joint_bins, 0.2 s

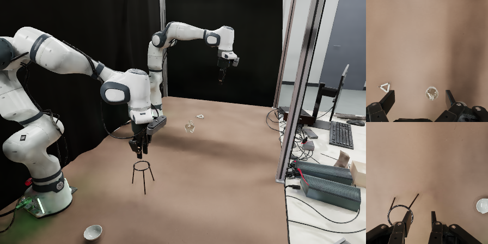R joints 11 -21 12 -143 5 121 23, 381 -365 254, -2 0 -100, -10 -99 1, 36. L joints 8 5 -22 -94 4 95 -16, 560 424 391, -6 5 -100, 4 -100 -5, 87. Camera 826 -1097 767, -31 86 -40, 94 33 0

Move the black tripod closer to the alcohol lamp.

132 127 135 117 132 138 138 104 128 128 128 128 128 128 128 254
